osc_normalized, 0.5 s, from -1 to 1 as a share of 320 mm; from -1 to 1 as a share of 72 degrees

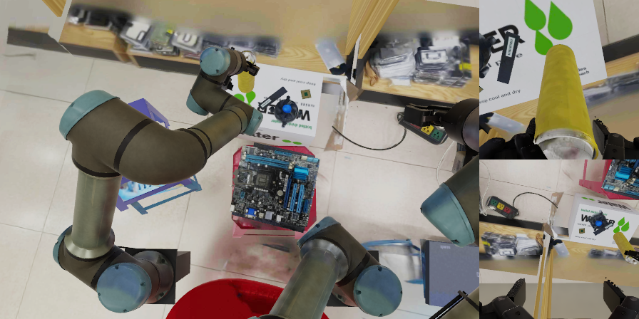R 377 -367 866, 49 0 -87, 1 100 0, 87. L 710 14 422, 43 -25 -87, 51 86 1, 64. Camera 142 -13 1524, 20 4 -98, 0 -100 -4

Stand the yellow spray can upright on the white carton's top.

[0.000, 0.000, 0.000, 0.000, 0.000, 0.000, -0.99, 0.001, -0.001, -0.009, -0.004, 0.001, 0.008, -1.00]
